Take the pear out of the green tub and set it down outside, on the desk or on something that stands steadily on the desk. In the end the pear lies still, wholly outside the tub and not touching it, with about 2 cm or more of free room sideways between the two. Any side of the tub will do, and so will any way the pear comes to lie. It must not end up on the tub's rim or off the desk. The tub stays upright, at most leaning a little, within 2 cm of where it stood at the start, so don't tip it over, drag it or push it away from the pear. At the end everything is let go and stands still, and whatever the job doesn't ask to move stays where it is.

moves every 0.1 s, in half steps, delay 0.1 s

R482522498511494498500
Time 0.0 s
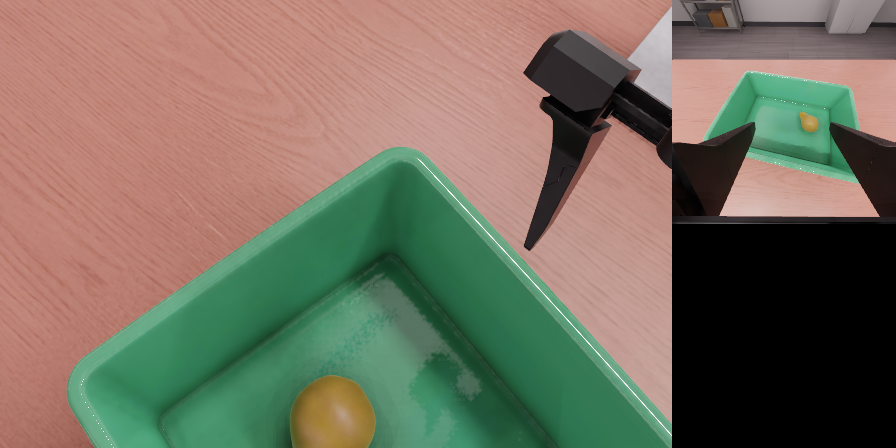C568 R533609285450565443424499565086

R463544495524488494500
R440576490541476492500
R423598489553470490500
R414612489560466489500
R414610491560466489500
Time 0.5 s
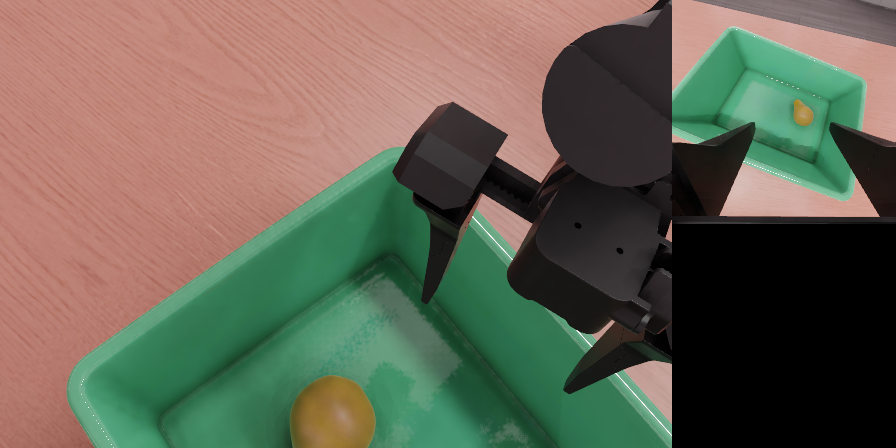C568 R518628283466586462412486545086

R418612490560466489500
R423612492557466489500
R444588494544474492500
R466564498533482495500
R486530499514492498500
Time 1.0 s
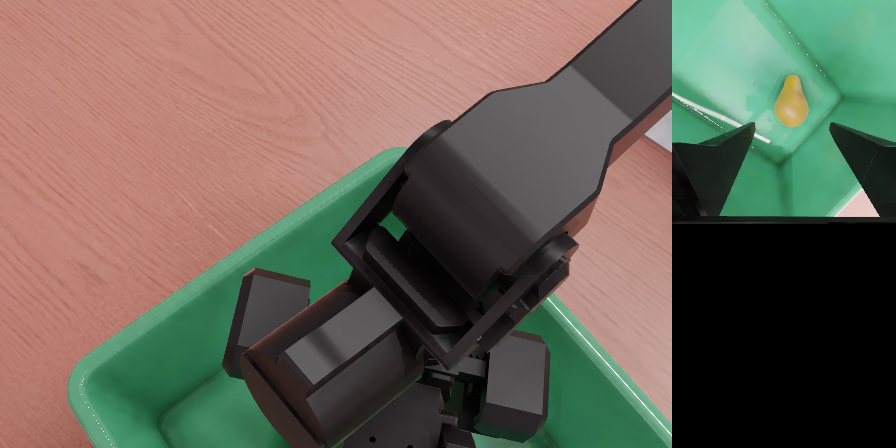C568 R503653282481598494403482515086

R494508500
hold
hold
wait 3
R499514499
R493528495
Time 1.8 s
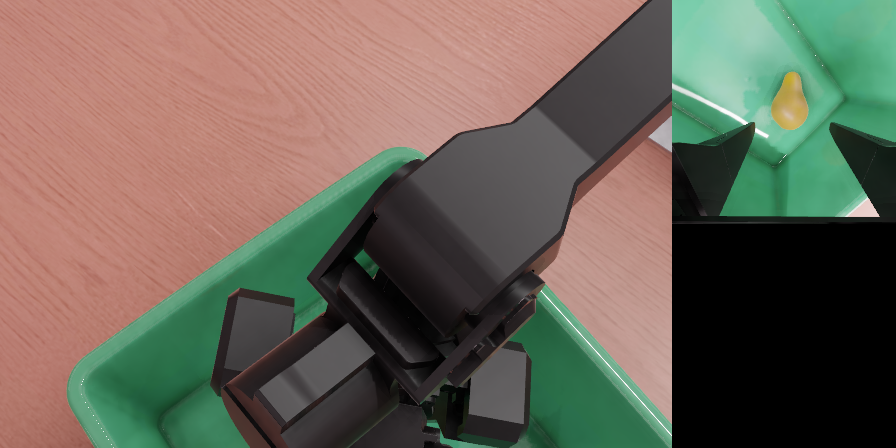C568 R502655282481598496403482514086

R487552498
R486566499
R486562499
R490552501
R492536500501500499492
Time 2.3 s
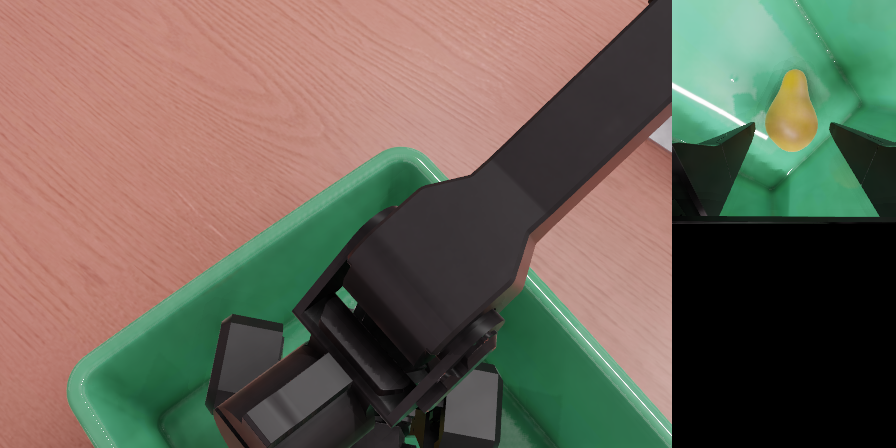C568 R499668281481598496403481513086

R496526501501500499492
R499512501500500500460
R499504501500500500460
R500502500500500500469
R500502500500500500479
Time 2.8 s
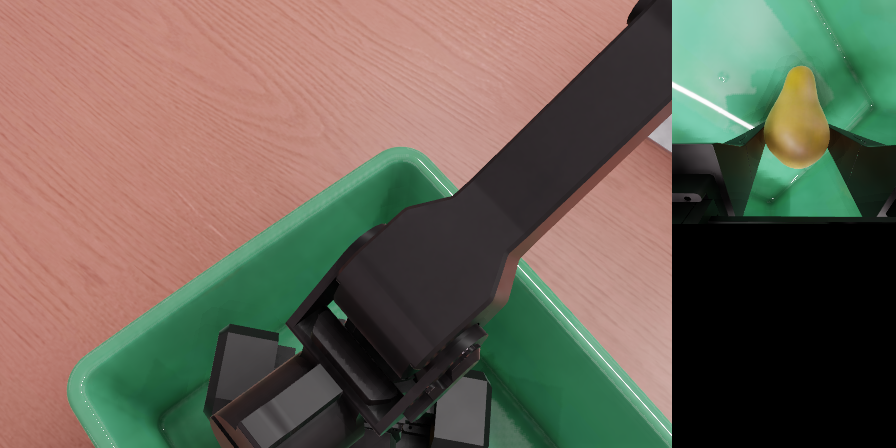C568 R499671282481598496403482513056

R499502501500500500480
R500500500500500500480
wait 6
R501478501
R504452502
R504412504500502503490
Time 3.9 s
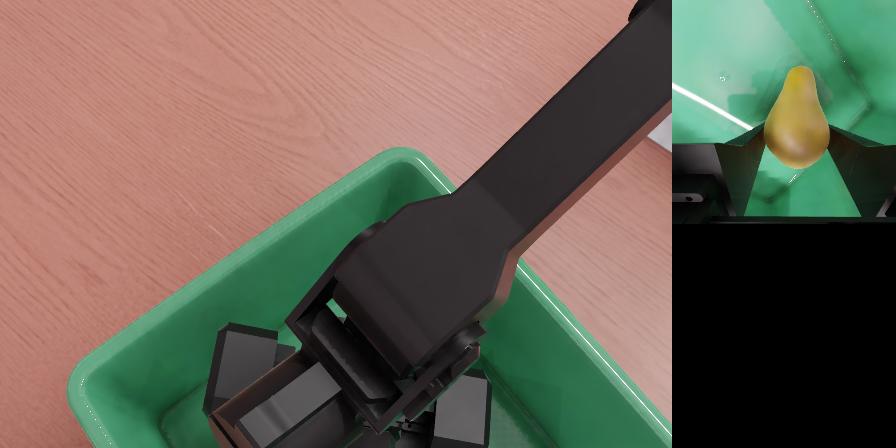C568 R499667282481598496403482513055

R505392506498504504490
R503380519497506506490
R500382530497506506490
R489396556498506504490
R479408575497508506490
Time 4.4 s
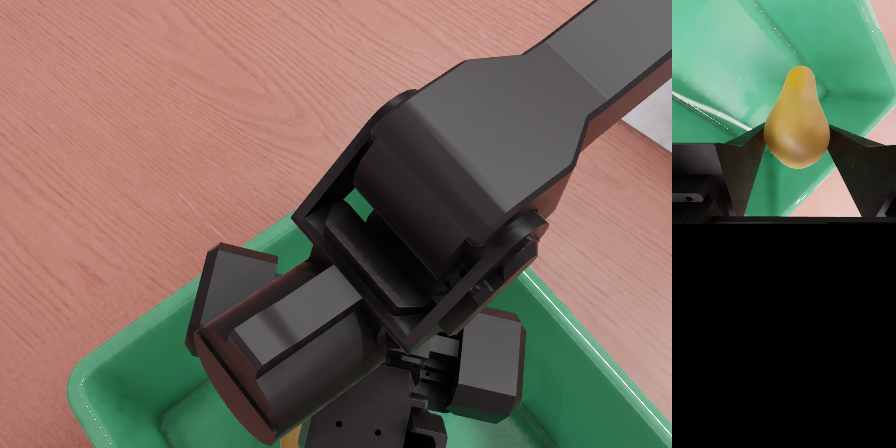C568 R498639287477597495404479518055

R470438595497508506490
R465460607497506506490
R470480595498504504490
R474492575
R487498536
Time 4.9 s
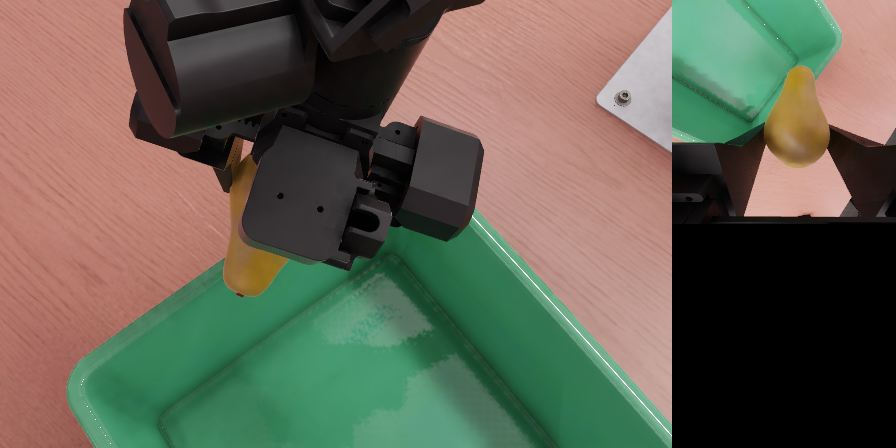C568 R491629310473596495406475524055

R497500511
hold
hold
hold
hold
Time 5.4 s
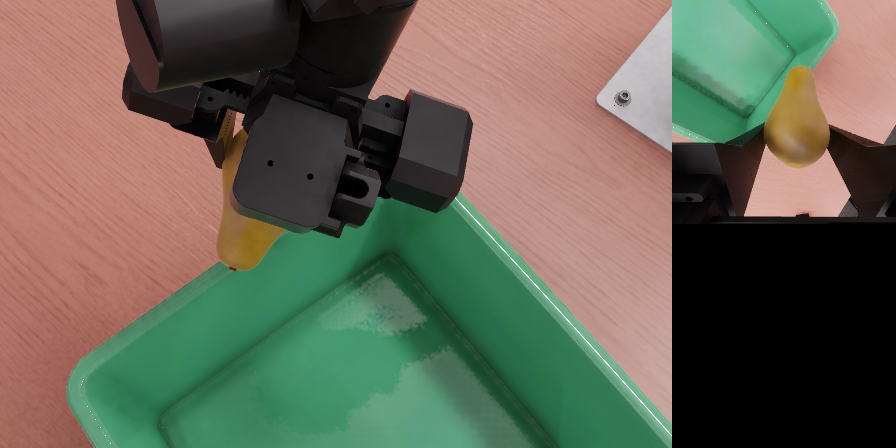C568 R490629312474596494406475523055

R491500535
R482502570
R475510609500504500490
R472518625501504499490
R473546622502506496490
R473570610502508493490
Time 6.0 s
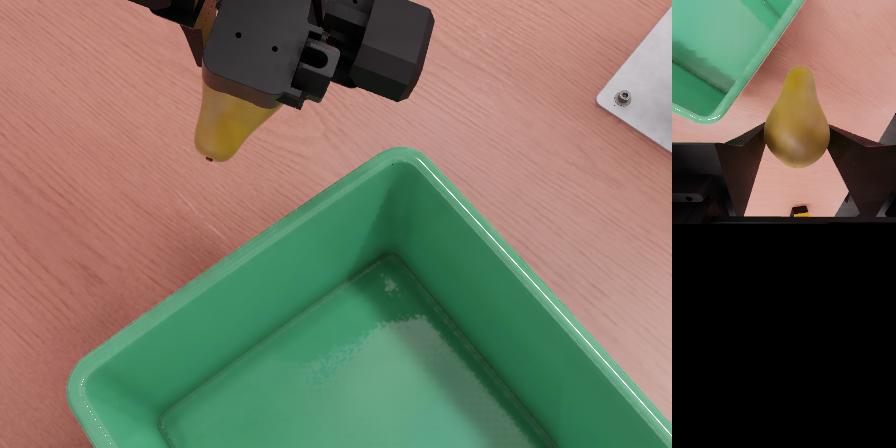C568 R485633338474596495406476526055

R480604577503510492490
R489620550502510493490
R496618525502508493490
R498606515502508493490
R500588506502506496490
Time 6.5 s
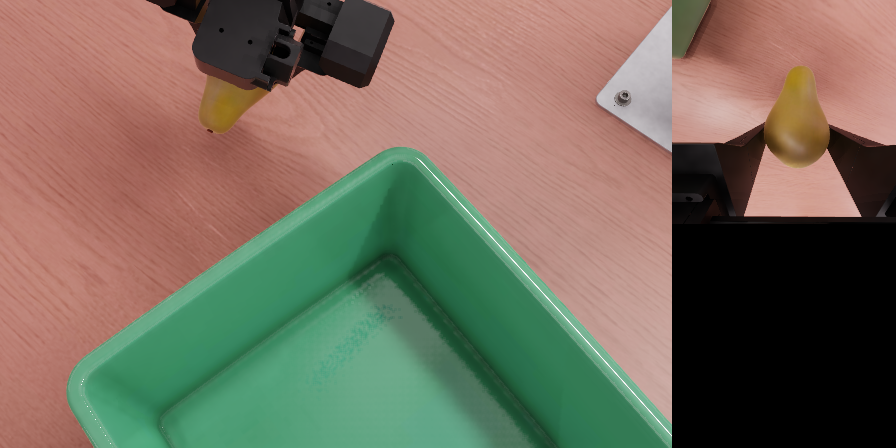C568 R483660350480598498407482533055

R499574501
R500554500
R500542500
R500522500
R500508500
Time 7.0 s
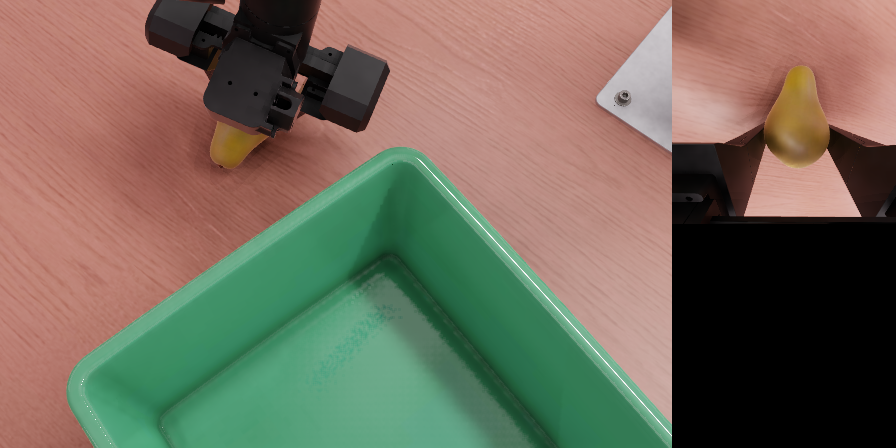C568 R483672350480598499408482534055

hold
R503504500
R503504500
R503504500
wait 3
R500500500500500500532
R503500500500500497532
R503498500500500497527
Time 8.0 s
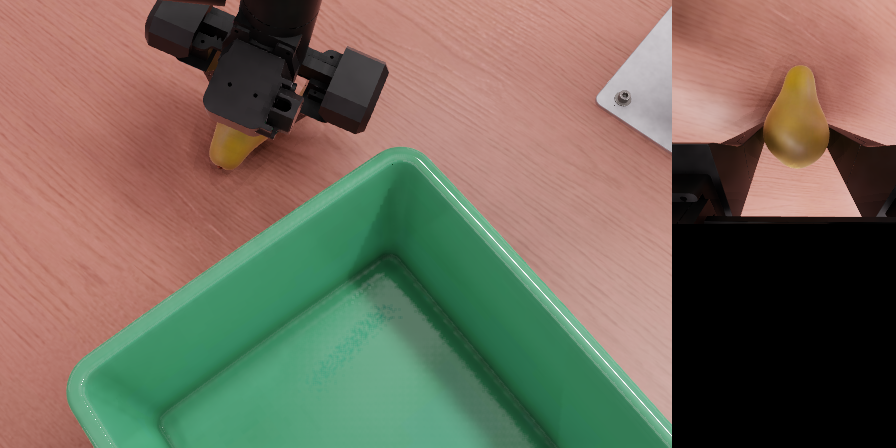C568 R483673350481598499408483534081

R499492499499500501505
R501474499
R504456499
R511416498
R513388496
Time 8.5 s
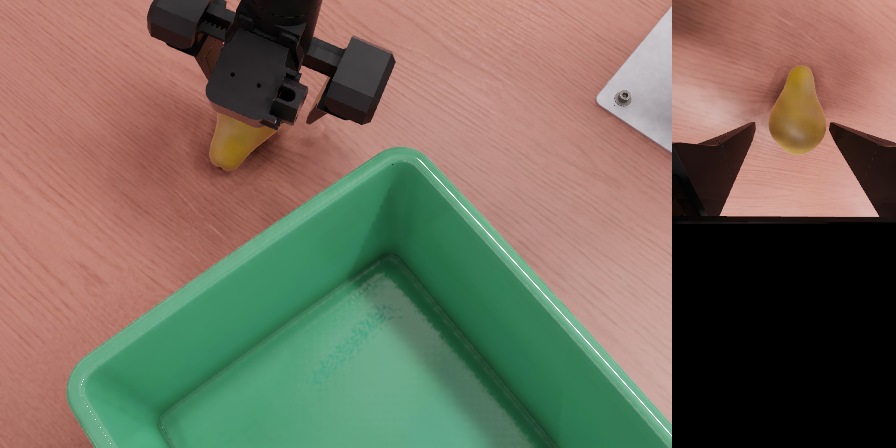C568 R484665350481598499408483534085

R511400498
R507428499
R501464499
R499484499
R500496500
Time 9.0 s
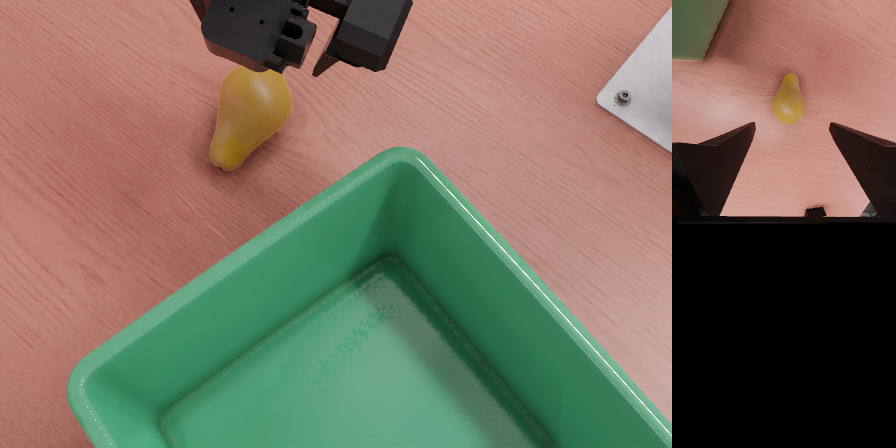C568 R486649349481598499408483534085

hold
hold
R499496499
R499496499
hold
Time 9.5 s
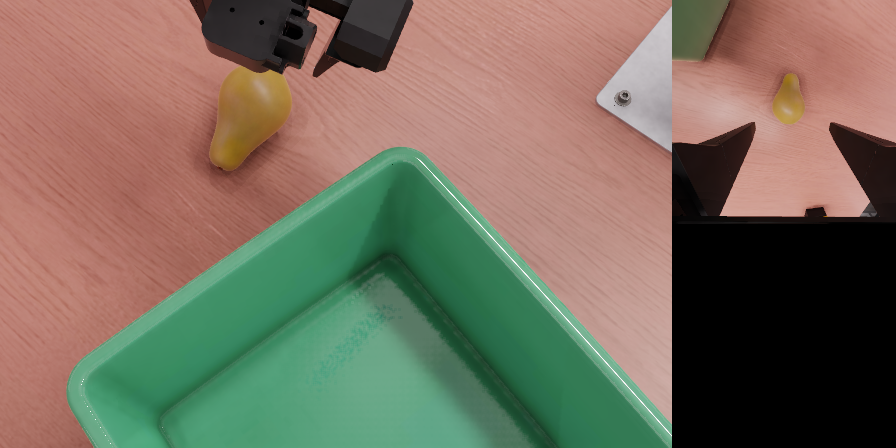C568 R486649349481598499408483534085

hold
hold
hold
hold
hold
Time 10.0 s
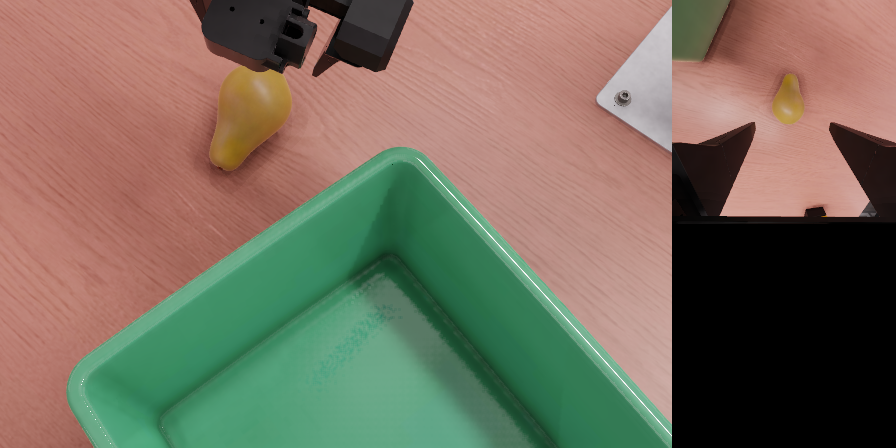C568 R486649349481598499408482534085

hold
hold
hold
hold
hold
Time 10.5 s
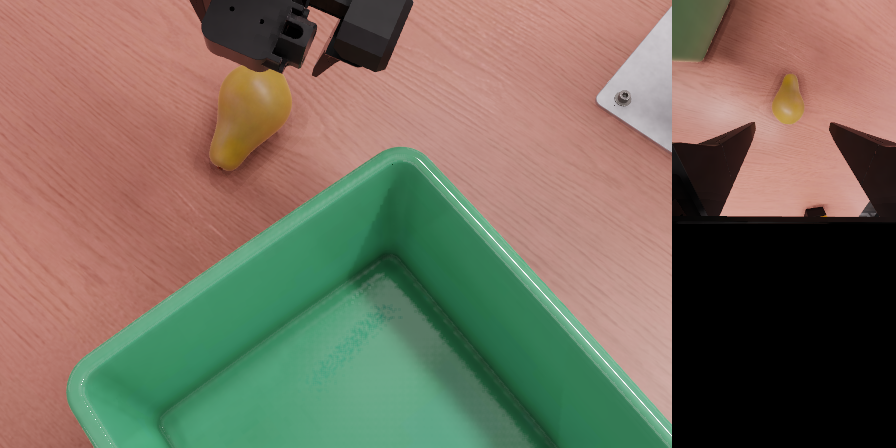C568 R486649349481598499408482534085

hold
hold
hold
hold
hold
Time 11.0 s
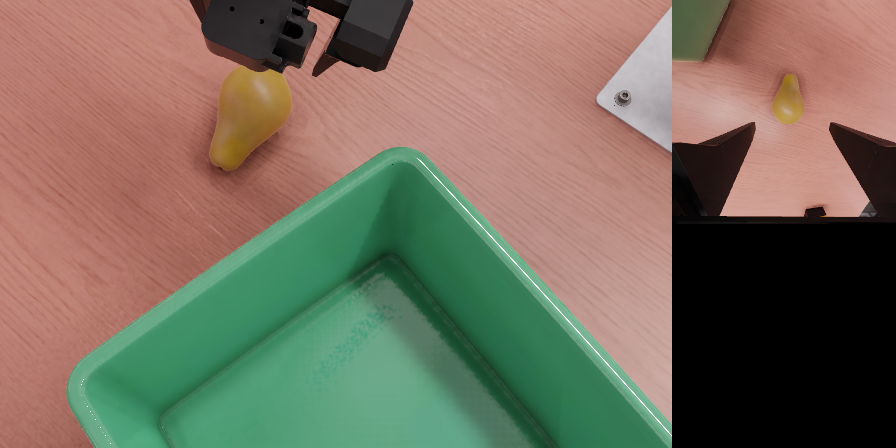C568 R486649349481598499408482534085

done
